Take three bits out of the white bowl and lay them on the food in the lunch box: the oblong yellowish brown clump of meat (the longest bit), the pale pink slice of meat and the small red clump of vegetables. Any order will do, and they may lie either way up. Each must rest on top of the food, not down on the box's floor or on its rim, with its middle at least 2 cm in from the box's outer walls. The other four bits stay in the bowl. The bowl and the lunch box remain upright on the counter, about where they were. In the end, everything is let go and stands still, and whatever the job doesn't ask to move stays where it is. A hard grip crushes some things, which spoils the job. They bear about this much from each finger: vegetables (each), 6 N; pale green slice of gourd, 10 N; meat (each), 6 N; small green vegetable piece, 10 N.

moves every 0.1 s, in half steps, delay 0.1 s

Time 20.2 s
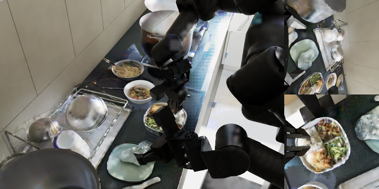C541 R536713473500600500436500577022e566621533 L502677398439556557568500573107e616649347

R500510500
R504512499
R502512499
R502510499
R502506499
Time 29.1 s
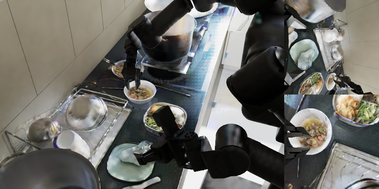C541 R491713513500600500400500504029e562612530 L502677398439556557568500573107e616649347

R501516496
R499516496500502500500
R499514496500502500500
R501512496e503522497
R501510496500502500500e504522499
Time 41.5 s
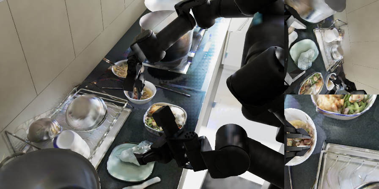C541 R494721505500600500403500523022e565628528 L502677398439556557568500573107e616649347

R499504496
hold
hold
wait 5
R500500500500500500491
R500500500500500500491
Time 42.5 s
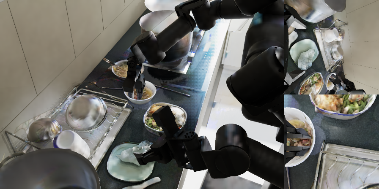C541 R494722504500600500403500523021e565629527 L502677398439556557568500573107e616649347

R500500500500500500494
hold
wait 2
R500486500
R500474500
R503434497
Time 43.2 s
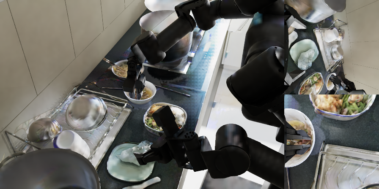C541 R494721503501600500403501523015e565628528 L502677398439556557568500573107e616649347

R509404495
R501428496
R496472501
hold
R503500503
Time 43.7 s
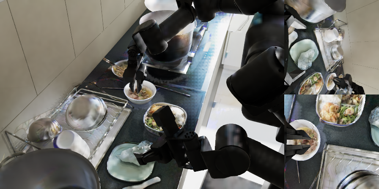C541 R495708502500600499403500523015e566622532 L502677398439556557568500573107e616649347

R503500503
hold
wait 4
R502502491e498498499
R507504467497502503500e495496497
R517504437493500506500e492492494
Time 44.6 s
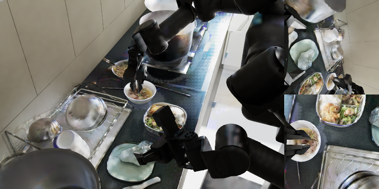C541 R496708502500600499403500524015e566621532 L502677398439556557568500573107e616649347

R532506416493500506500e490486493
R549508413e486484489
R568510420e486482489
R580510437503496497500e489482491
R581508457507496496500e489484491
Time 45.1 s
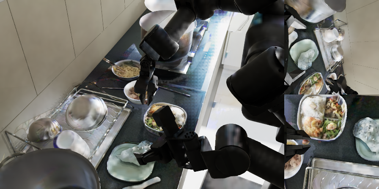C541 R508711483498600496404499526015e563618530 L502677398439556557568500573107e616649347

R569504472507494496500e491486492
R543502483505494496500e494490495
R515500494e497496497
hold
hold
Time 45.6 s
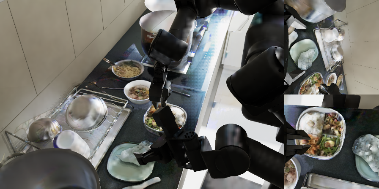C541 R520712478501600500403501524015e562616529 L502677398439556557568500573107e616649347

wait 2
R498504499
R499508498
R499510498
R501512498
R500512500
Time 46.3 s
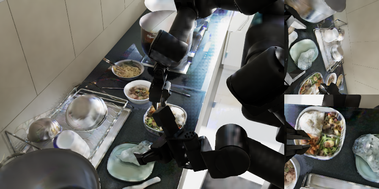C541 R520713478500600500403500523015e562616529 L502677398439556557568500573107e616649347

R500514500
R500514500
R501512498
R501506498
hold
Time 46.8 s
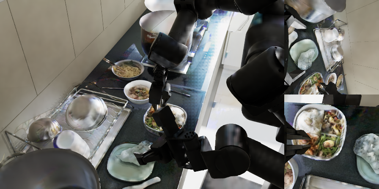C541 R520715478500600500403500523015e562617528 L502677398439556557568500573107e616649347

hold
hold
R500502500500500500509
R500500500500500500509
R502488499500500500507
R502478499
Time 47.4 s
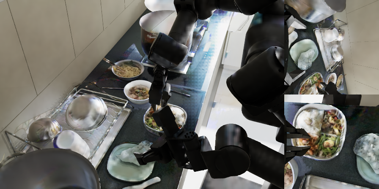C541 R520715478501600500403501523022e562617528 L502677398439556557568500573107e616649347

R496444499
R494418502
R492402502
R495402504
R494440502
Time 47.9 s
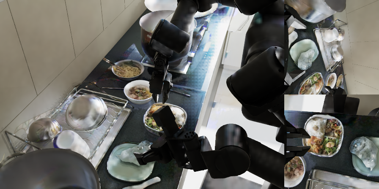C541 R521700478501600500403501523023e562610530 L502677398439556557568500573107e616649347

R492476502
hold
hold
hold
hold
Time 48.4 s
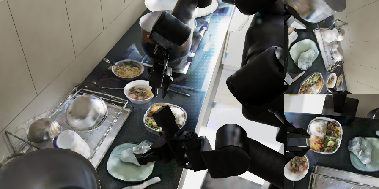C541 R520695478500600500403500523023e562606531 L502677398439556557568500573107e616649347

hold
hold
hold
hold
hold
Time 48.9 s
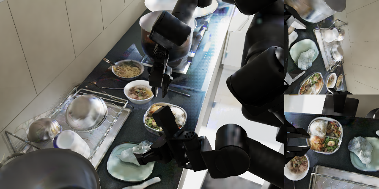C541 R520694478500600500403500523023e562606531 L502677398439556557568500573107e616649347

hold
hold
hold
hold
hold
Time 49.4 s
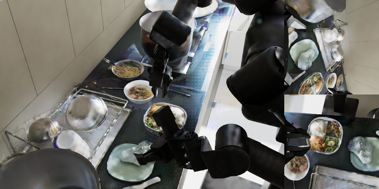C541 R520694478500600500403500523023e562606531 L502677398439556557568500573107e616649347

done
